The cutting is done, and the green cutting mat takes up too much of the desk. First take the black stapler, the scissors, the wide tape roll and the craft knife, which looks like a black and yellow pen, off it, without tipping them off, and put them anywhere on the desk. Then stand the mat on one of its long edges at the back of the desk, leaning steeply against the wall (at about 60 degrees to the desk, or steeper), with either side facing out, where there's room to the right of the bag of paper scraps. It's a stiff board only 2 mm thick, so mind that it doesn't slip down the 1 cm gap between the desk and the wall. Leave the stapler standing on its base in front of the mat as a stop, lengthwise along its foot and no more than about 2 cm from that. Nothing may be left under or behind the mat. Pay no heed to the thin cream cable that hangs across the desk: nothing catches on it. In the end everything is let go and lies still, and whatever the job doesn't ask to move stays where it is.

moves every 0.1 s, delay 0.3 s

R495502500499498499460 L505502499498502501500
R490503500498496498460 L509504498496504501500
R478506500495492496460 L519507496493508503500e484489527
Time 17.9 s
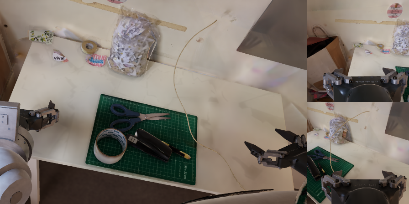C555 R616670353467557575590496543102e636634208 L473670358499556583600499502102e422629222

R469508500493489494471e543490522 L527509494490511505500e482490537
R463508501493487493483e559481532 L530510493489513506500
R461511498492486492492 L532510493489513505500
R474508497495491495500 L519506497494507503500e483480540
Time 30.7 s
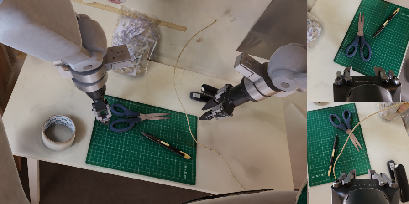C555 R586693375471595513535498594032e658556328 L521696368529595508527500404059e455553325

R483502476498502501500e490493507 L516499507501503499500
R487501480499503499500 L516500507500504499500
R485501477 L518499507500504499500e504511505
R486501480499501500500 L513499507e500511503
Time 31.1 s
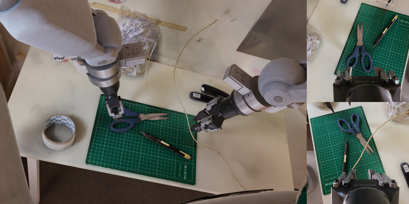C555 R579694366471595514541499591032e657557329 L529696372531595507522500402059e458556328

R489501484e489494508 L511499504500501499500
R491501486499501500500e487492508 L508499504500502499500
R496501490 L508500502
R496501491 L506500503
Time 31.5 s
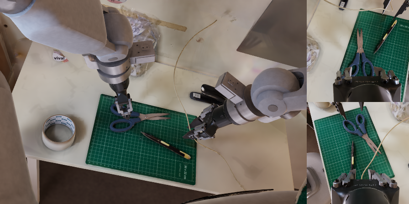C555 R574694359472595514543499590032e654556331 L535696374532595505518499402059e460559329

R496501492500501500500 L506499502501501499500e498506501
R495500492 L505499501e497507501
R494500491e491495505 L504500501500501500500
R495500492499501500500e490494506 L505500501
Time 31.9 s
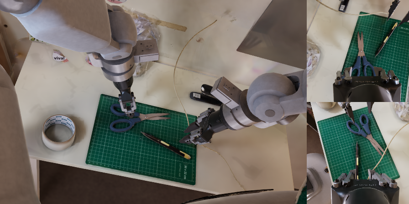C555 R573695356473595515545498590032e651554333 L537696376533594505516500401059e461560330

R499501494 L504500501
R500500497
R500500497 Le497504500
R500500497 Le497504500
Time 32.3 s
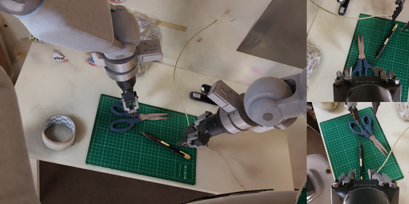C555 R571695354473595515545499589032e649554334 L539695376533594505515500401059e461562331

R500500497
R500500498
hold
hold
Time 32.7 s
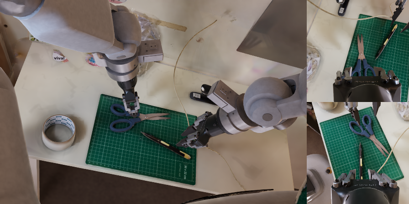C555 R571695354473595515546499589032e649554335 L539696376533594505515500401059e461562331

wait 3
R498507501 L503507500
R495515502500499500500 L505515501
R492526505 L510525502
R489532508500498500500 L512531503
R491527507 L509527502e504528506
